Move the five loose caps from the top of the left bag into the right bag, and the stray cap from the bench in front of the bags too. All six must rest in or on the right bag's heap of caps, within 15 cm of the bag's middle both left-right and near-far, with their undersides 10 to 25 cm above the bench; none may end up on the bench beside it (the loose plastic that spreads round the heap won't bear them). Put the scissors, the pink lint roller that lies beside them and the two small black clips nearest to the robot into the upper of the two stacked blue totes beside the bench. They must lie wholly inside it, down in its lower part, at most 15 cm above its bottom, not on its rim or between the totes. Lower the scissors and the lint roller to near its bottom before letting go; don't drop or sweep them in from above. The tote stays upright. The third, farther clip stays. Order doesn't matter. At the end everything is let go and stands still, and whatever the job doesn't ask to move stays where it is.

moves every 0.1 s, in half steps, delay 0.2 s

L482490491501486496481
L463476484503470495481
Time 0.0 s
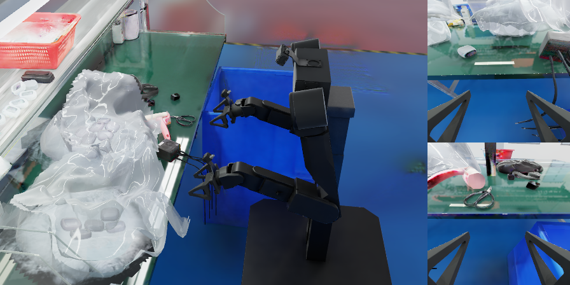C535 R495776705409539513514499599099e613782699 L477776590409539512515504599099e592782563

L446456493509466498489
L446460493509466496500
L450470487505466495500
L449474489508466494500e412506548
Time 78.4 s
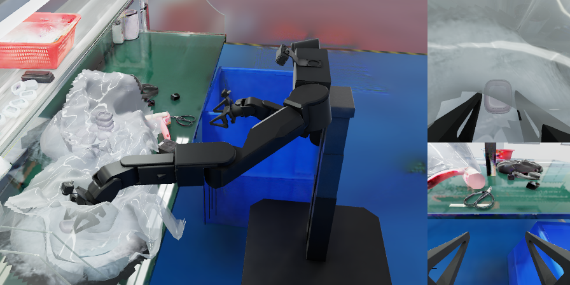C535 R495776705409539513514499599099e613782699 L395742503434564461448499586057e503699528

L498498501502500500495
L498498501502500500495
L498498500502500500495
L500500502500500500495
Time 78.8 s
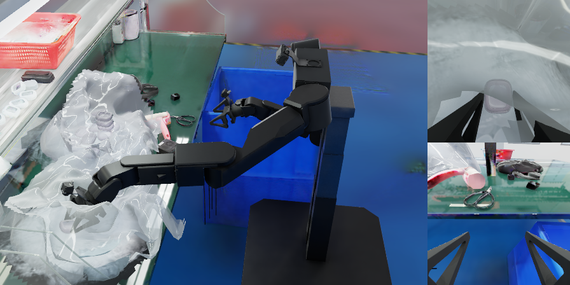C535 R495776705409539513514499599099e613782699 L395742503434565461448499585050e503699528

L500500502500500500495
L497498503500500500495
L498498501500500500495
L504456509500500500507
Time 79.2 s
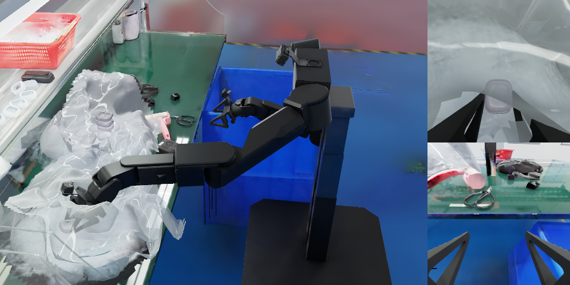C535 R495776705409539513514499599099e613782699 L395742503434565461448498585047e503699528

L511410515
L501400519497504505500
L503420505497504505500
L511474490
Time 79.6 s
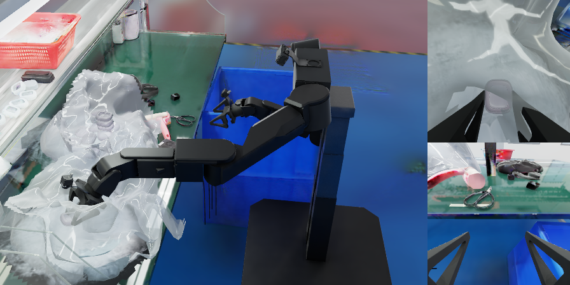C535 R495776705409539513514499599099e613782699 L396734507435566463448496585046e503696527

L511498482494498499500
L508500485494498499500
L507500489
L507500489
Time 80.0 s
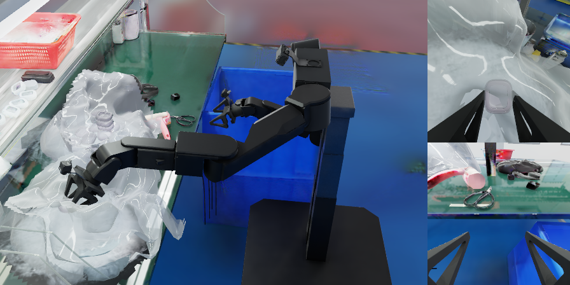C535 R495776705409539513514499599099e613782699 L396727508434565464448495586046e504693526

L507500489
L505500489
L504500491
L503500497
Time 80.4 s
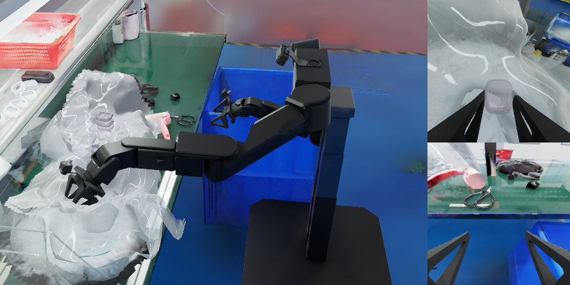C535 R495776705409539513514499599099e613782699 L396727507434565463448497586046e504693526

L500500498
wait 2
L502472540500512498500
L503446579503524495500
L497416609504532499500
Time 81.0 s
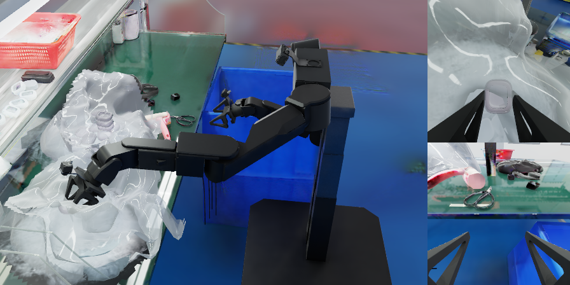C535 R495776705409539513514499599099e613782699 L397727507435566462449498586046e504692525

L493408616504532501500
L498420613502530499500
L499424609502526500500
L500436599501520502500
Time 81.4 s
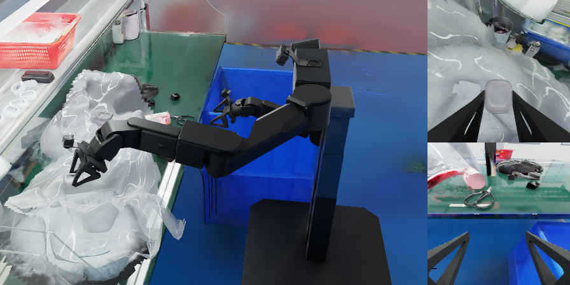C535 R495776705409539513514499599099e613782699 L398713526432570478466497594046e506686524

L496450598500518500500
L496464596500518498500
L495472569500512500500
L497480567500512500500
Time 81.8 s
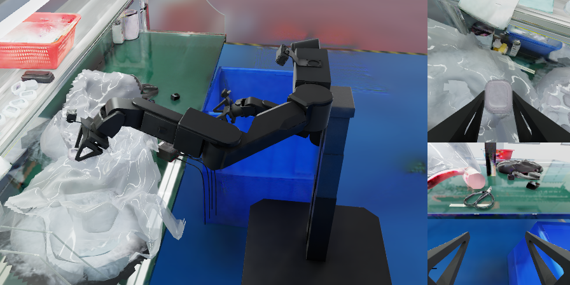C535 R495776705409539513514499599099e613782699 L399705540431571485475496597046e505682526

L500490574501512496500
L501492595501514496500
L498490582500512498500
L500494581501514496500
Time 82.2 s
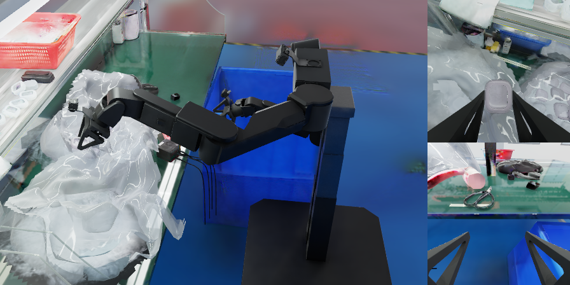C535 R495776705409539513514499599099e613782699 L399703552432573490481496598046e502680530

L501500577501512494500
L500500589500514494500
L501498579501512496500
L501496579501512496500
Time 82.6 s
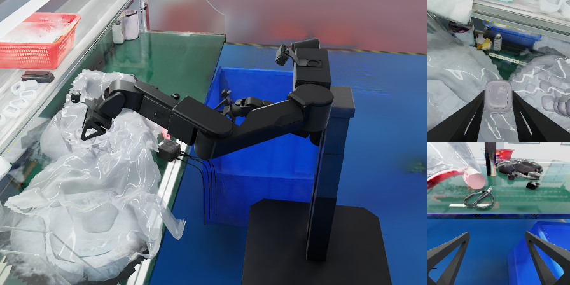C535 R495776705409539513514499599099e613782699 L399703564435575494488498599046e499680534

L503500579502512492500
L502502591502514492500
L501500577501510496500
L502500566501508494500
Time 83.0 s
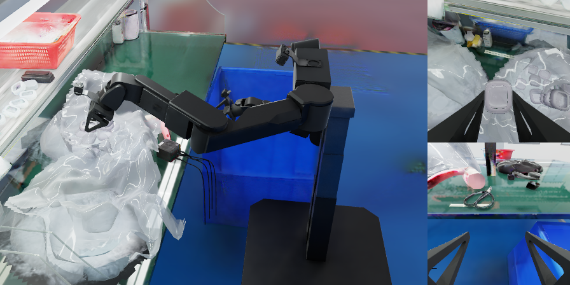C535 R495776705409539513514499599099e613782699 L400704578437578499496498600046e496679540

L503502571502510492500
L502500583502512492500
L500500572501510494500
L501502568503510495500
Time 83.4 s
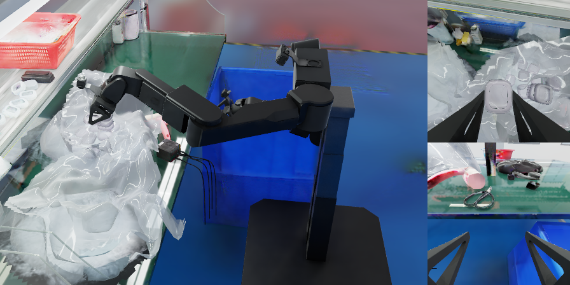C535 R495776705409539513514499599099e613782699 L400705588440580501499498600046e493678546

L502504566504508493500
L501504579502508492500e484480554
L501502570501508494500e488480548
L499510562499508498500
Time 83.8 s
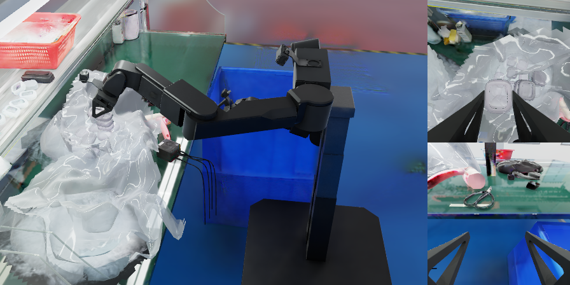C535 R495776705409539513514499599099e613782699 L401707600445583506505497600046e490677553

L498528555501506496500
L499546560501506494500
L502540548501504494500
L505540536501504494500
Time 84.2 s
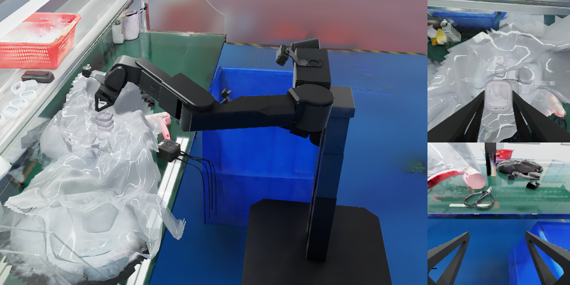C535 R495776705409539513514499599099e613782699 L401709611446584508510498599046e488676560

L501534519
L501528513502500499516
L502522509503500497516
L502506509502500499511
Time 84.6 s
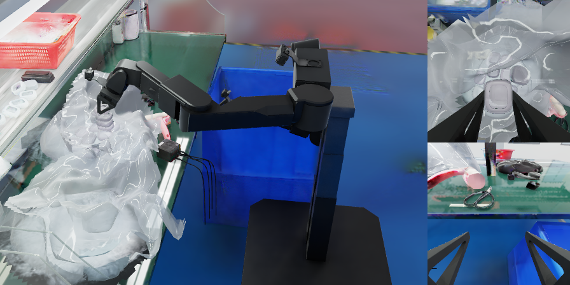C535 R495776705409539513514499599099e613782699 L401715616447585508512498599048e486679564

L502500509
L502500509
L500500508
L500500506
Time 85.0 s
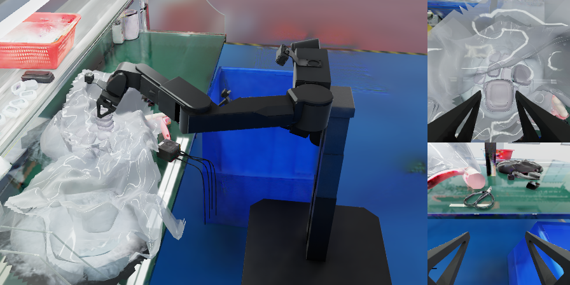C535 R495776705409539513514499599099e613782699 L401717616448585508511498599061e486680564

L511462505
L520424501
L542404490500502508500
L562404485500502516500
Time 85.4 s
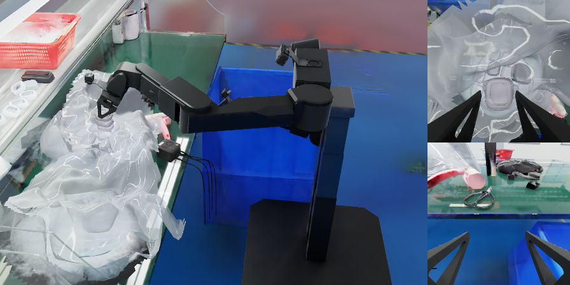C535 R495776705409539513514499599099e613782699 L403714616450586508511497599061e487678562

L581434473498504514500e538454423
L585444472497504514500e541454428
L588438479494506515500
L587434483496506517500
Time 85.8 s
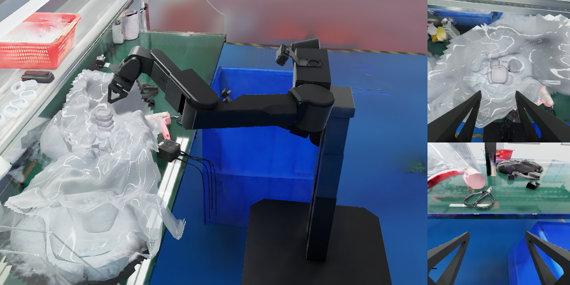C535 R495776705409539513514499599099e613782699 L414700613444582509510496599061e491670554

L567458486497504512500
L547472487496504507500
L522486493497502505500e518476488
L508492492e512480493
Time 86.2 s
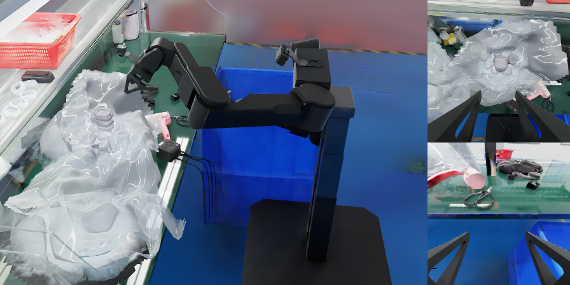C535 R495776705409539513514499599099e613782699 L428690610438578510512497599061e498664545

L502494490
L501498490
L500498492
L500498492
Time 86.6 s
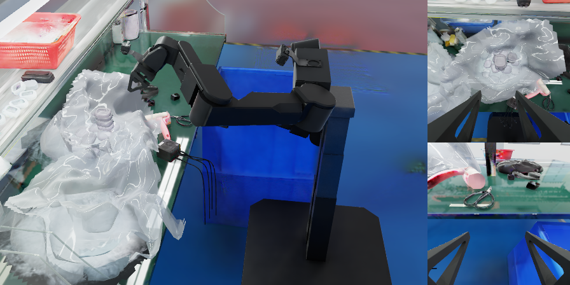C535 R495776705409539513514499599099e613782699 L430689610437577509513498599061e499661544

L500496494
L499496496
hold
hold
hold
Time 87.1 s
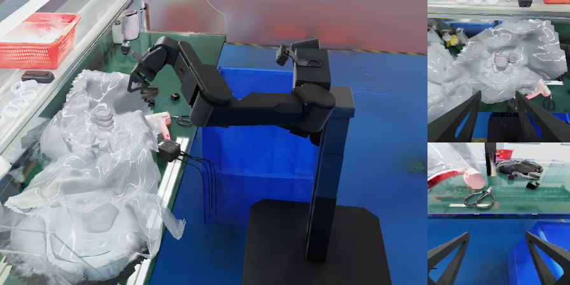C535 R495776705409539513514499599099e613782699 L430688609437577509512499599061e500661543

R463476507499508498464
R428452517498516493464
R392418520496518501477
R391422514494516499500
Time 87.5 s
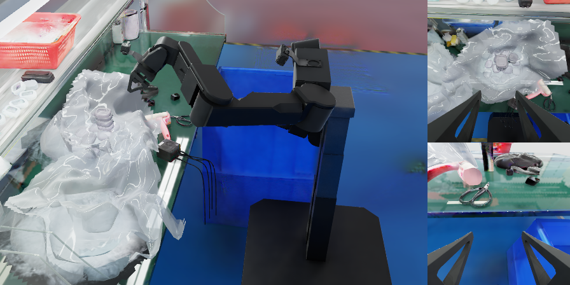C535 R493775707412544517518499598076e607783699 L430688609436577509512499599061e500661543

R413452517496510491500
R422464515495504486500
R431468522496502484500
R431468530494500482500
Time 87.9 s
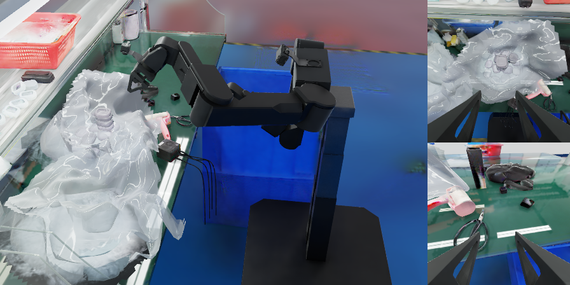C535 R475763710416548524527500596062e579785698 L430688609436577509512499599061e500661543

R431470536493496478500
R441476539497498481500e416460553
R442484543497498481500
R439496538494494474500
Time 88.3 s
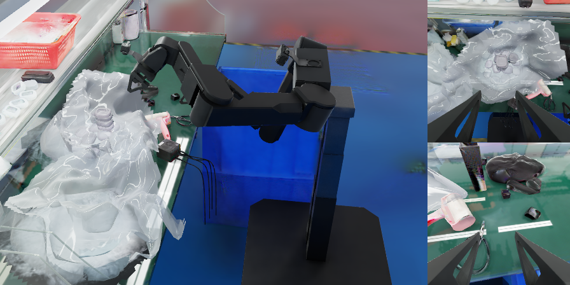C535 R462757714424561520526501597062e559780703 L430688609436577509512499599061e500661543

R441496537495496478500
R446494534496498483500
R460510529497498481500
R462510528496498483500
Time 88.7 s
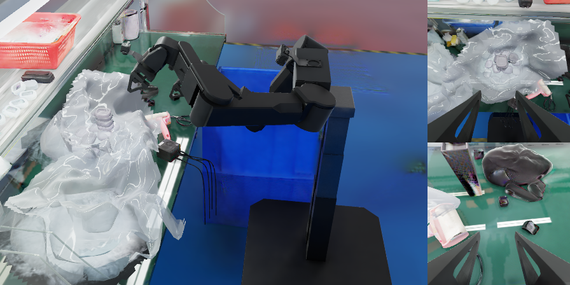C535 R452756720433572515523500597062e545772711 L430688609436577509512499599061e500661543

R469504525497498487500
R474502520498498491500
R479502517500500494500
R488500514e491480527
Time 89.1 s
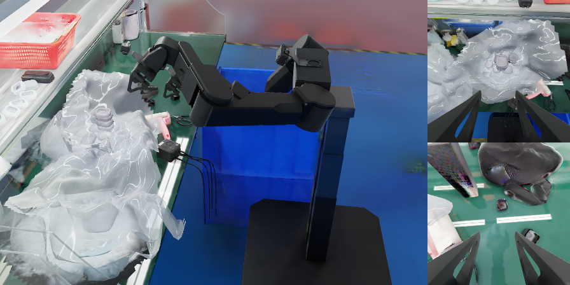C535 R445758724440579512521500598062e539767715 L430688609436577509512499599061e500661543

R489496512499500496500e491480529
R487496517501498494500
R482494512499498496500
R483496510499500496500
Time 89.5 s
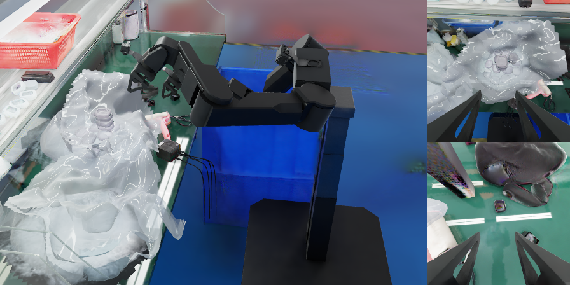C535 R443759726443581511521501598062e537764718 L430688609436577509512499599061e500661543

R487498511499500496500
R492496508e493484519
R494494507e498488518
R498494510
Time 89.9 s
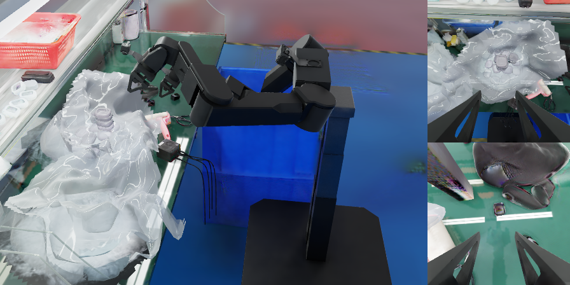C535 R441759726445583509520502598062e535761719 L430688609436577509512499599061e500661543

R497494505
R497492503
R497492503
R497492503
R499496504
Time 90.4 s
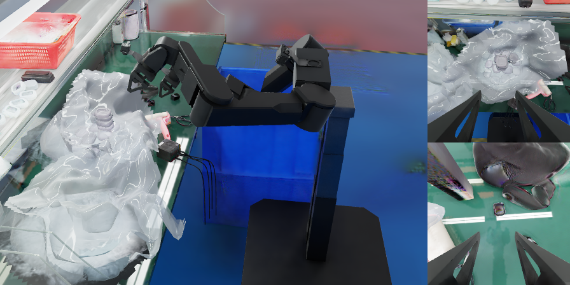C535 R441759727446583510520501598062e535761721 L430688609436577509512499599061e500661543

hold
hold
hold
hold
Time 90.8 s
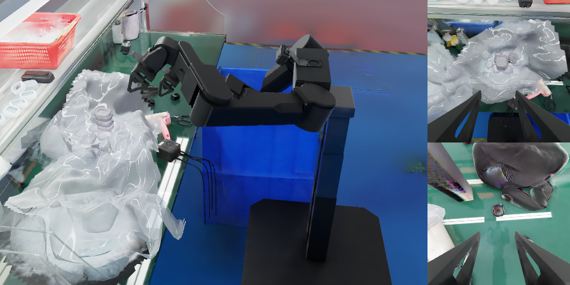C535 R441758728446583510520501598062e535760721 L430688609436577509512499599061e500661543

R482506508503494513500
R464512513506488526500
R462540521504490524500
R460560521503492519500
R470590513
R480604507498500491500
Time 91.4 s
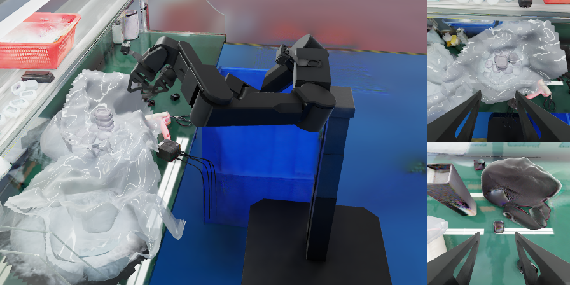C535 R431756730428569509512500599062e535760723 L430688609436577509512499599061e500661543

R489580503498500491500
R493556494498498493500
R493540494
R498530493499500496495
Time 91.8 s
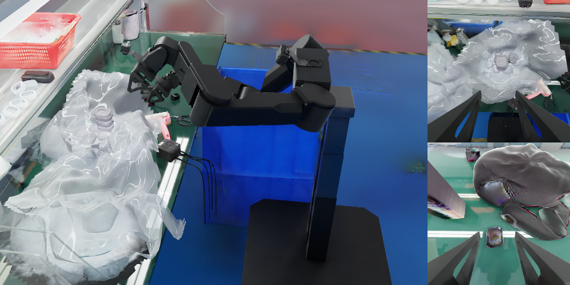C535 R426771733428569508512501599062e536760723 L430688609436577509512499599061e500661543

R501522494499500496495
R499506489500498500491
R499504489500498500491
R500504492500500500491
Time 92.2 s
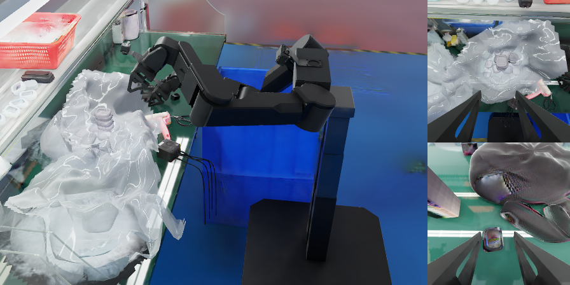C535 R425774733429570508512501599057e536760723 L430688609436577509512499599061e500661543

R500504492500500500491
R499504489500498500491
R500504492500498500491
R501504496500500500491
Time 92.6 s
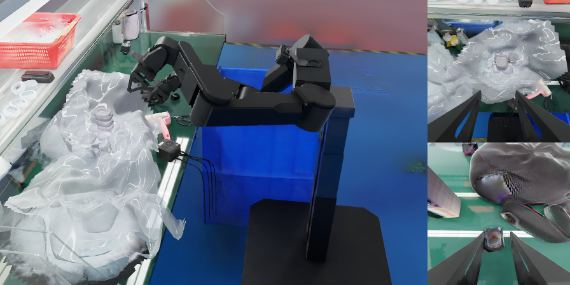C535 R425774732429570508512501599042e535760723 L430688609436577509512499599061e500661543

R500504498500500498491
R500502498500500500491
R500502498500500500491
R500502498500500500495
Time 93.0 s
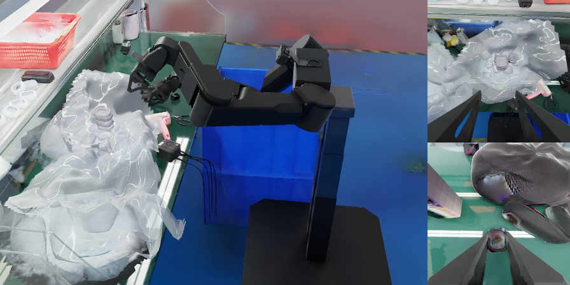C535 R425774732429570508511501599031e535760723 L430688609436577509512499599061e500661543

R500500498500500500495
R508466502500500498495
R515430506499502498505
R534416521498506501500
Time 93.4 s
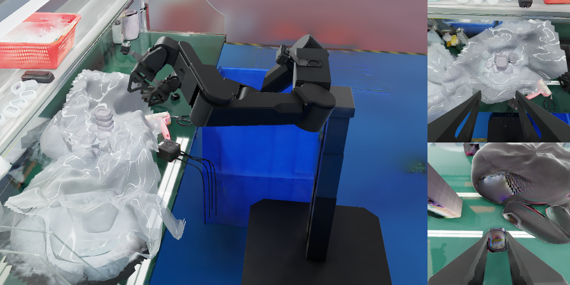C535 R426774732430571507511501599030e535760723 L430688609436577509512499599061e500661543

R546406537500510506500
R560414546499512506500
R571428553500514502500
R560456542500510500500
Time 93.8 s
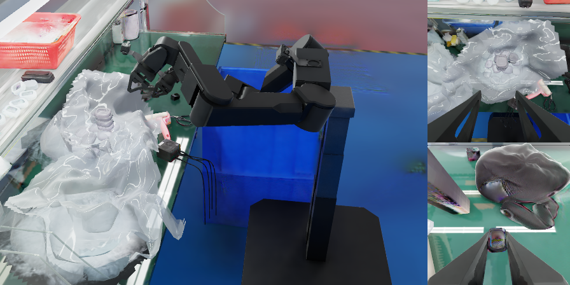C535 R432761733432573509514501599030e536760724 L430688609436577509512499599061e500661543

R542468529500506500500e528496536
R524484519e517494529
R515494520
R508504508
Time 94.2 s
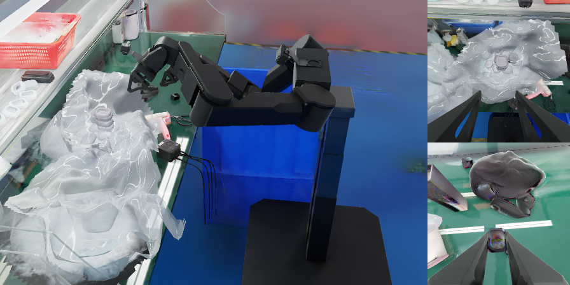C535 R441752739433573511521504598030e540760728 L430688609436577509512499599061e500661543

R507506506
R507506504
R505504503
R503502505
